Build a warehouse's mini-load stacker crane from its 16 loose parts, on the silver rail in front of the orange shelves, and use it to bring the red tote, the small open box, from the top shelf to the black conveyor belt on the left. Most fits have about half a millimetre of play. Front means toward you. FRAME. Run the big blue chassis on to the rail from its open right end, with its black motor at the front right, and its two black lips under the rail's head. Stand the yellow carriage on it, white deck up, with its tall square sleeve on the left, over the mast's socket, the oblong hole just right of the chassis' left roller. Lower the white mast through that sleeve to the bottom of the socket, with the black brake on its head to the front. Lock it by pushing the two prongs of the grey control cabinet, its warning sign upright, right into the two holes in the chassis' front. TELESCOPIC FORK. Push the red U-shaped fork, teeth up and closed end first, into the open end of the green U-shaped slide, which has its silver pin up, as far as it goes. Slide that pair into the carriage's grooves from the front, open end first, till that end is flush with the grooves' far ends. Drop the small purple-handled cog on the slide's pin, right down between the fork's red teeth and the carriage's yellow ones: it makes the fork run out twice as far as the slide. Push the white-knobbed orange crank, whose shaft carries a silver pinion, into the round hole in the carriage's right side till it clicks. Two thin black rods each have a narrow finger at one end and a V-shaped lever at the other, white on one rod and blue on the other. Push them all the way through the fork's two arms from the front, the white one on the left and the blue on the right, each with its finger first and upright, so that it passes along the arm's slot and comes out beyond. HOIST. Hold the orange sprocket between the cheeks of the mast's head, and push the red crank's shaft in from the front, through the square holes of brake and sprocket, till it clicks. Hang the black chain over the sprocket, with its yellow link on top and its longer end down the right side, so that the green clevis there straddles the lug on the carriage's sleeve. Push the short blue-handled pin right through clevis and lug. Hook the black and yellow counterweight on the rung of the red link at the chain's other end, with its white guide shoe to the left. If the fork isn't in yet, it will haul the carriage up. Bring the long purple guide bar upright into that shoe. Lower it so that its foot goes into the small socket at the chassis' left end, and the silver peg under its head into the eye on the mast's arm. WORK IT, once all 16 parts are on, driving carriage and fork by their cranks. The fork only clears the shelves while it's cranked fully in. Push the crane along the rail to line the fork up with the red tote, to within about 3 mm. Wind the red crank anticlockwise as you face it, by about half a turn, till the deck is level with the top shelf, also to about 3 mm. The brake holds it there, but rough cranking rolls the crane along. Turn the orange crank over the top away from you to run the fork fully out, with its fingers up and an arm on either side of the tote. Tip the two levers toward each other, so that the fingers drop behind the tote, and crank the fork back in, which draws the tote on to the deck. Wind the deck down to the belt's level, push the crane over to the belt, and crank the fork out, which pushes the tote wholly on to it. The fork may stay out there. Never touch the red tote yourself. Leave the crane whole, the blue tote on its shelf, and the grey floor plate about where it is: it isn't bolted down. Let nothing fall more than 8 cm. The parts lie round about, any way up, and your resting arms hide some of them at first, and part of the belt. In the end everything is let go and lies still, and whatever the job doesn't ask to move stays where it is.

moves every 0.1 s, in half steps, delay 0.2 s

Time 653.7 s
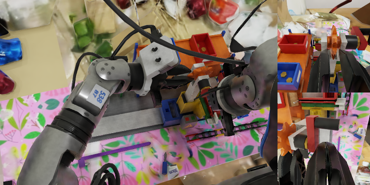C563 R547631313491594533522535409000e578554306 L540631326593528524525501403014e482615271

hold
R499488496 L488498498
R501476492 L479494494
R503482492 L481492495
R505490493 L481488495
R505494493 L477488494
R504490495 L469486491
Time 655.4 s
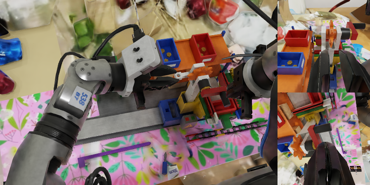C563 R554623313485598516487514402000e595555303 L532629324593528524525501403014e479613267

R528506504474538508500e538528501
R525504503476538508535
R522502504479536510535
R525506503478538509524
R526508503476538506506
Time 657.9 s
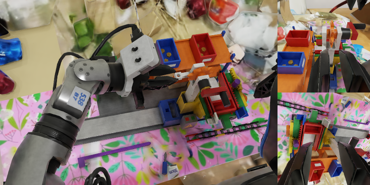C563 R573628317468594491418467454034e614566297 L532628324593527525525501403014e479613267

R504504499496508501500
Re504510501
hold
R496498499
R494494500
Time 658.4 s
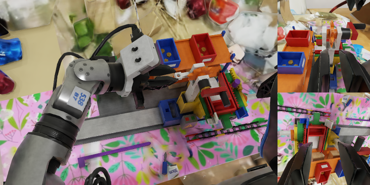C563 R574629317467594491414466461034e615567297 L532628324593527525525501403014e479613267

R496498499
hold
hold
hold
hold
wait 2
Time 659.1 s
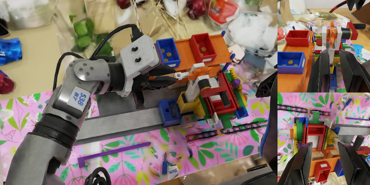C563 R574629318467594491415466460034e615567297 L532628324593527525525501403014e479613267

R508504501492514499500 L500498500
R516510504487528502500
R524516504483540500500
R528520506483542500500
R527520508484544498500
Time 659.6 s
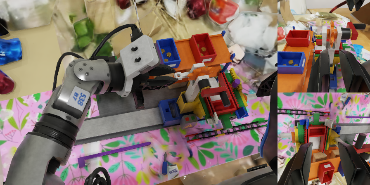C563 R576630317465593489411463473034e616568297 L532628324593527525525501403014e478613267

R527522508484544496500
R528522506484544496500
R528522506484544496500e515518488
R528524506484544496500e515520488
R521518512488542498500
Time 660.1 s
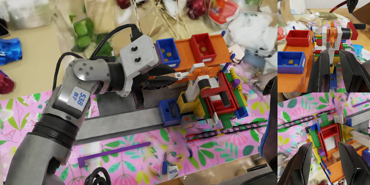C563 R582635318464593489407465508034e618570295 L532628324593527525525501403014e478613267

R509506516496526499500
R513510511494526498500
R519518505491532497500
R518516502491528497500
R520518503489530494500
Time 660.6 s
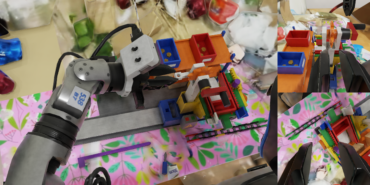C563 R586639320463592491411467532034e620572294 L532628324593527525525501403014e478613267

R524522504488532493500
R521520501489528494500
R521520501491528495500
R523524502489532494500
R520522499489528494500
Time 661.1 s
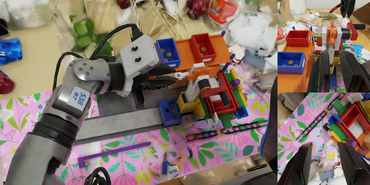C563 R590642321464593492419473552034e620573293 L532628324593527525525501403014e478613267

R521522501489528494500
R523524502490532492500
R522524499490528492500
R521524501490528492500
R522526499488530493500
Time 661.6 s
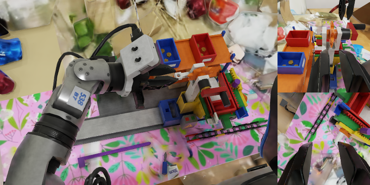C563 R594647322466594495432480571034e620574294 L532628324593527525525501403014e478613267

R521524501489528494500e504512499
R521522501492528493500e505514498
R516516510496526492500
R511512517498524495500
R511514504493518495500
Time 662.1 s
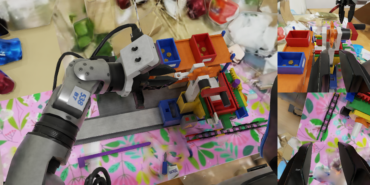C563 R598652321470595494446489584034e620576295 L532628324593527525525501403014e478613267

R515514501494518494500
R517516500494518494500
R518520496494518494500
R516518497494518494500
R518516498496516494500
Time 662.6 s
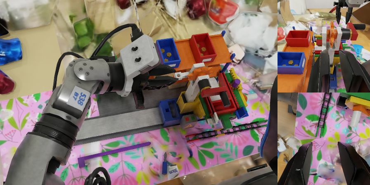C563 R599655322471596493457493590034e620577296 L532628324593527525525501403014e478613267

R516512497496514494500
R514512497496510494500
R514512497496510494500
R514514497495510496500
R515512495495510496500
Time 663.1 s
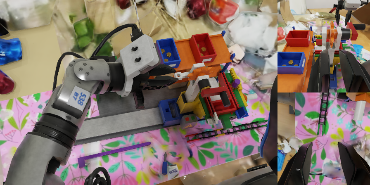C563 R600657323473596493464496593034e619578298 L532628324593527525525501403014e478613267

R514512497497510497500
R514512497498510495500
R514514497496510494500
R515512495496508494500
R515512495496508494500
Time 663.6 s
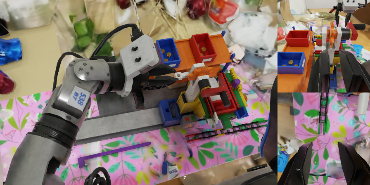C563 R601660323474596493470499595034e618579299 L532628324593527525525501403014e478613267

R515512495498510495500
R514512497498510495500
R514510497497508497500
R512506496497504497500
R511502493
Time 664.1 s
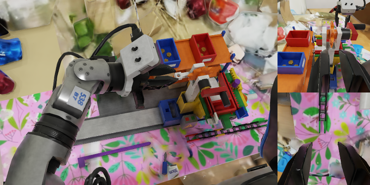C563 R602662323476597494475500597034e618580300 L532628324593527525525501403014e478613267

R509502493
R509502493
R509502493
R509502493
R509502493
R506500494
R506500496
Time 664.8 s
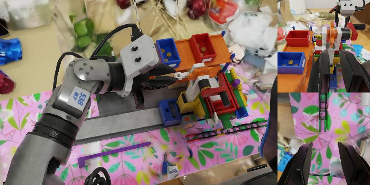C563 R603662323476597493476501597034e618580300 L532628324593527525525501403014e478613267

hold
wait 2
R499512497
R494522498
R494524498
R495524502
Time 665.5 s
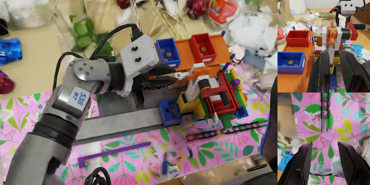C563 R603664322477597492476502597034e617581301 L532628324593527525525501403014e478613267

R493524502504504501500
R494526500
R493522502
R495520502
R494518504
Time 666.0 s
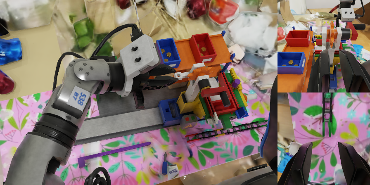C563 R602670321477597493476501597034e616585303 L532628324593527525525501403014e478613267

R494516504
R494512504e503514499
R494510504e503512497
R495508507
R497510508
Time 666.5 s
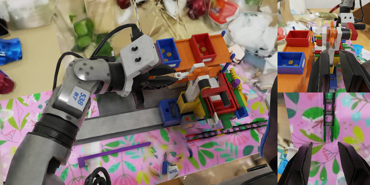C563 R601673320475597493478501598034e615588304 L532628324593527525525501403014e478613267

R497512503
R499508502
R499506504
R497508503
R497510501
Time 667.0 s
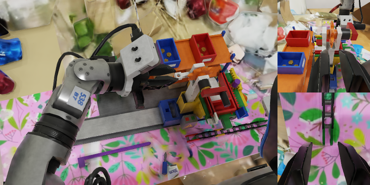C563 R600675321476597494478501597034e614590305 L532628324593527525525501403014e478613267

R497510501
R497508503
R497508503
R497510503
R495506502
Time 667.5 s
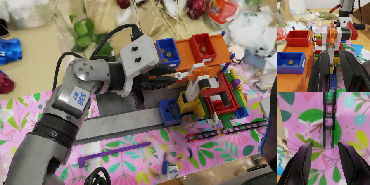C563 R600677320477597494477501597034e614591305 L532628324593527525525501403014e478613267

R495506502
R497508503
R497506503
R499502504
hold
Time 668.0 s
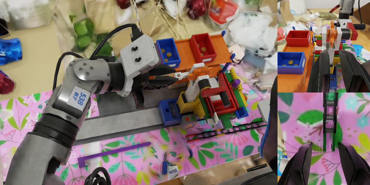C563 R600679320477597493476501597034e613593306 L532628324593527525525501403014e478613267

hold
hold
R497500501501502503471
R499500502501502503471
R499500502499500502485
R500500500500500500492
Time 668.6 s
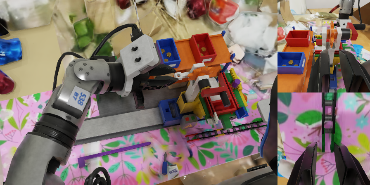C563 R599679321476597494477500597015e613593306 L532628324593527525525501403014e478613267

R500500500500500500492
R498500499500500500492
hold
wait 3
R498500493
R498500489
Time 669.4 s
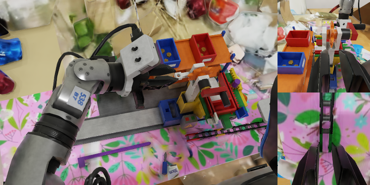C563 R599679321476597494477500597015e613593306 L532628324593527525525501403014e478613267

R497500480
R499500478
R500500477
R499500478
R501500479
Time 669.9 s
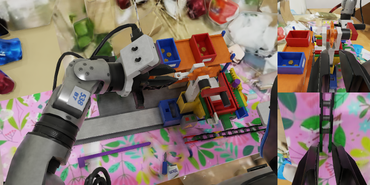C563 R598679318475597495478500598015e614592305 L532628324593527525525501403014e478613267

R501500481
R502500482
R502500484
R503500486
R501500485
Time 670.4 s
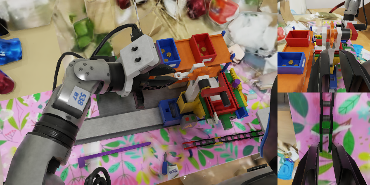C563 R597679314475597495478500598015e615591304 L532628324593527525525501403014e478613267

R501500485
R502500484
R501500485
R501500485
R503500486
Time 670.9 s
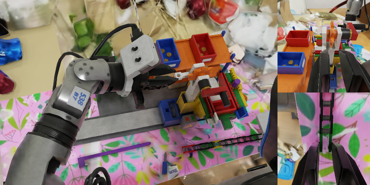C563 R597679312475597495478499598015e615591304 L532628324593527525525501403014e478613267

R504500484
R502500484
R502502484
R503502486
R503502491
